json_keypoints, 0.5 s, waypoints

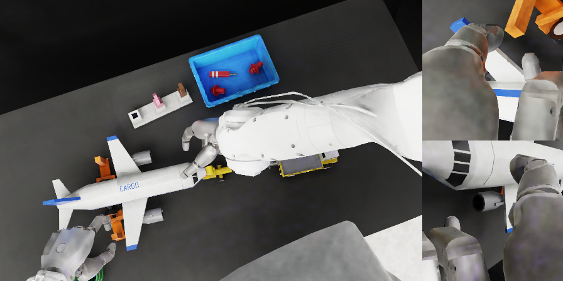R 396 56 125, -38 55 -75, -76 28 59, 71, tips -53 -59 199, -49 -141 198, -19 -80 96, 0 -82 92, 20 -87 81. L 308 284 77, -2 -38 -93, 100 -6 0, 28, tips -43 82 196, -41 117 196, -17 78 100, 1 80 93, 21 83 84. Camera 256 60 998, 19 -7 -98, -35 -94 0
{"right": {"points": [442.1, -9.1, 214.7, 430.4, 43.9, 98.4, 361.9, 69.0, 152.0], "thumb": [-53.1, -58.7, 199.0], "index": [-49.0, -141.4, 198.3], "middle": [-19.2, -79.8, 96.3], "ring": [0.2, -82.1, 92.4], "little": [20.0, -87.4, 80.9]}, "left": {"points": [310.1, 328.8, 187.7, 331.6, 282.3, 76.6, 283.4, 285.0, 76.6], "thumb": [-43.3, 81.8, 195.6], "index": [-40.6, 116.8, 196.3], "middle": [-16.8, 78.5, 100.1], "ring": [1.1, 79.7, 92.8], "little": [20.9, 82.5, 84.4]}}

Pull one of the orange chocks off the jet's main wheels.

{"right": {"points": [440.3, 45.1, 219.6, 429.6, 87.5, 98.6, 349.7, 98.2, 145.2], "thumb": [-53.0, -58.9, 199.1], "index": [-48.9, -141.1, 198.3], "little": [20.0, -87.5, 80.8]}, "left": {"points": [310.1, 328.7, 187.8, 332.7, 282.1, 76.7, 282.4, 285.0, 76.7], "thumb": [-42.9, 82.6, 195.3], "index": [-40.6, 116.6, 196.2], "middle": [-16.7, 78.4, 100.2]}}
